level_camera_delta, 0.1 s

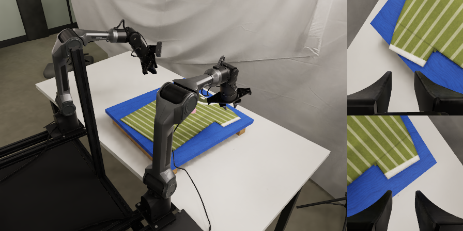R 230 654 954, 23 88 42, 96 -26 4, 29. L -85 660 1266, 39 86 32, -9 38 -92, 28. Camera 866, 1 60 80, 100 -1 0

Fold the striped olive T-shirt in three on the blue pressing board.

R510512541495486498499 L537512508500510507499
